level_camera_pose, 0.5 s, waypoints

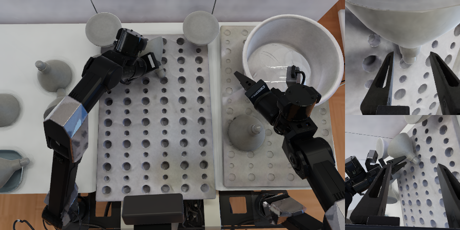R 182 639 222, -47 45 76, 52 84 -18, 56. L -59 783 316, 42 83 37, 83 -51 21, 45. Camera 868, 1 98 20, 100 -1 0
R545660305453545576552584482056 L485696329542583537583449521045

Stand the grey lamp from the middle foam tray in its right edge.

R545660305453545576552584482057 L488703331539584537583450525045
